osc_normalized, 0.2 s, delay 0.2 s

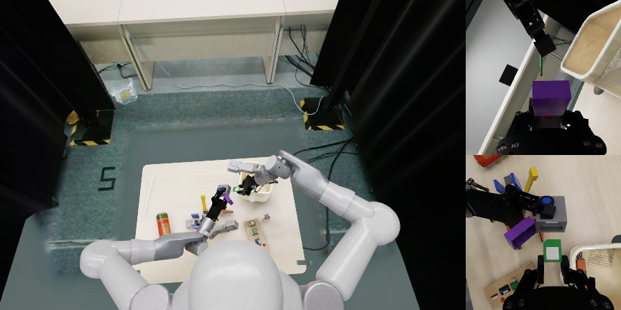R 430 -48 247, 3 53 -85, 95 -28 -14, 22. L 434 24 203, 87 -50 -1, -25 -43 -86, 30. Camera 48 -8 1299, 46 -1 -89, -6 -100 -2

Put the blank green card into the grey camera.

[0.005, 0.031, -0.011, -0.001, 0.001, -0.001, 1.00, 0.002, 0.001, 0.002, 0.000, 0.000, 0.000, 1.00]
